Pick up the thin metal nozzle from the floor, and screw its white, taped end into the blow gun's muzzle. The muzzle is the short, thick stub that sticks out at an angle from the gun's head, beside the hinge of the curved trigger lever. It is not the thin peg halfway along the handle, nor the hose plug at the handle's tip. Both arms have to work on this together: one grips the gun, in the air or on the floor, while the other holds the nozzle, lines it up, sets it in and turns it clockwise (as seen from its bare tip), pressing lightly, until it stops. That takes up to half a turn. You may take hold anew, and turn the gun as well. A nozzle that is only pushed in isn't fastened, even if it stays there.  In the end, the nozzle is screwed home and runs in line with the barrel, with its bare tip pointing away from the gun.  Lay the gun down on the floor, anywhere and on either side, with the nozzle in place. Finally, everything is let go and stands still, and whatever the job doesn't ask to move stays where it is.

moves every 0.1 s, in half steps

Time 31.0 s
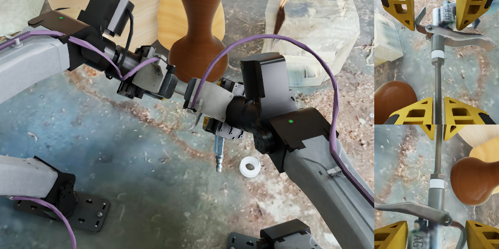C560 R506639342456568559531450581048 L488636349574567501463543418005

R494498499481500515490 L503498503521506495495
R494498499486502511490 L499498504516506496495
R493498497490502511490 L495496503514506499495
R494496499492502510490 L493494506512506499495
R494496499492502510490 L489494507512506499496
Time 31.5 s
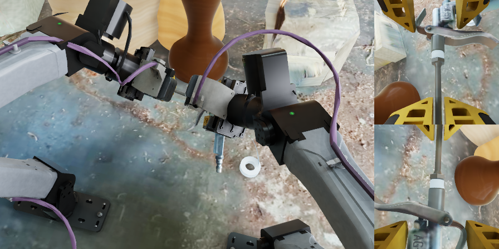C560 R507639342455570556532454583048 L488636349575566503463546419005

R494496499492502510490 L489494507512506499496
R494496499494502510490 L491494506512506499496
R493496497494502508490 L493494504512506499496
R495498497494502508490 L491496504513506501496
R495498497496502507490 L491496504513506501496
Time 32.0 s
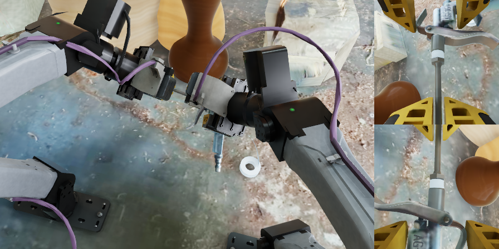C560 R506639342454570554533457584048 L488635349576565503463546419005

R495498497497502505490 L491496504513506501496
R497498497 L495498503513506501496
R498500499 L497498503511506502495
L497500503508506500495
L499500502506504501495
